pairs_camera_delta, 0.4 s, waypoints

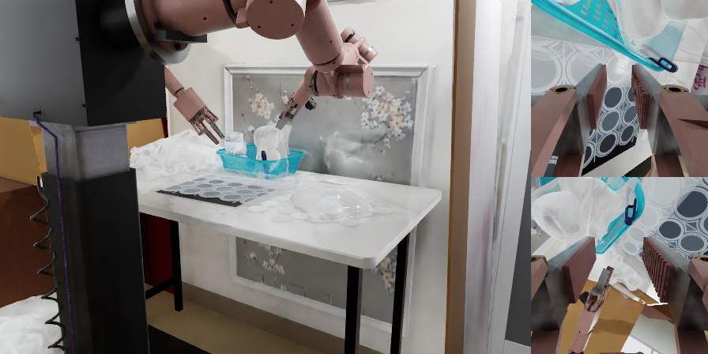R 50 -172 1342, -47 57 68, -23 66 -71, 39. L -163 -134 1496, 65 76 -3, 69 -61 -40, 21. Camera 358, -1 -97 -24

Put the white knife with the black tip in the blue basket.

R: position x=+0 y=+0 z=+0 grip=+1 | L: position x=-24 y=-43 z=+3 rotation rx=+18.1 ry=+4.2 rz=+5.9 grip=+1
